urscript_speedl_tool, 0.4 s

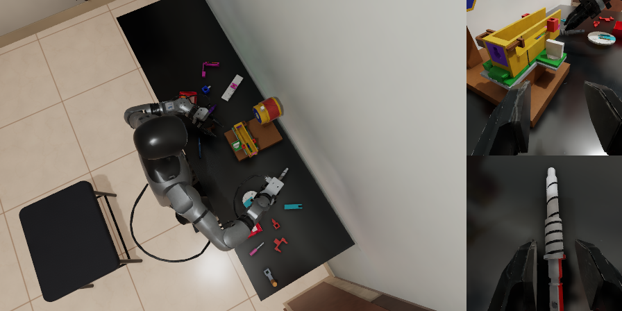R 168 1222 217, 43 70 57, 80 0 -60, 33. L -67 1154 439, 82 24 -52, -54 0 -84, 45. Camera 1257, 0 96 28, 100 0 0

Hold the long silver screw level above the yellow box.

speedl(in_tool([0.003, 0.002, 0.024, 0.01, 0.00, -0.01]), a=5) # right
rq_move(152) # right
speedl(in_tool([0.000, 0.000, 0.000, 0.00, 0.00, 0.00]), a=5) # left
rq_move(109) # left
